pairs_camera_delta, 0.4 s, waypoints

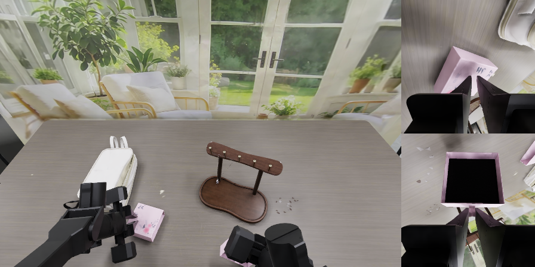R 133 258 520, -15 1 99, -89 -44 -13, 9. L -198 260 649, 28 25 92, -26 -91 33, 8. Camera 681, 0 -73 -68

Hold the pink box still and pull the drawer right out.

R: position x=+43 y=+24 z=+4 rotation rx=+9.5 ry=+9.5 rz=-24.0 grip=-2
